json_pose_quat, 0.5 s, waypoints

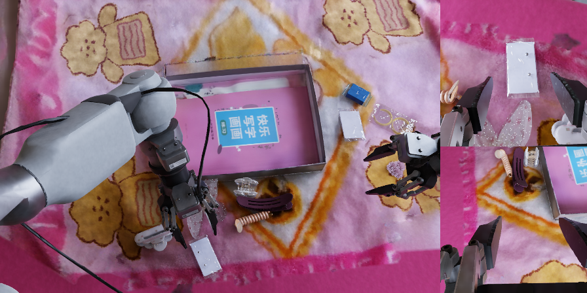R 411 -160 166, 0 62 -79, 100 0 0, 60. L 323 137 46, -55 -28 -79, -45 89 0, 56. Camera 94 94 1064, 38 1 -93, 2 -100 0
{"right": {"position": [0.411, -0.160, 0.166], "rotation": [0.231, -0.669, -0.669, -0.230], "gripper": 0.060}, "left": {"position": [0.323, 0.137, 0.046], "rotation": [0.316, 0.217, -0.920, 0.075], "gripper": 0.056}}

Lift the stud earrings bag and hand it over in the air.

{"right": {"rotation": [0.230, -0.669, -0.668, -0.230]}, "left": {"position": [0.318, 0.137, 0.005], "rotation": [0.318, 0.209, -0.922, 0.073]}}
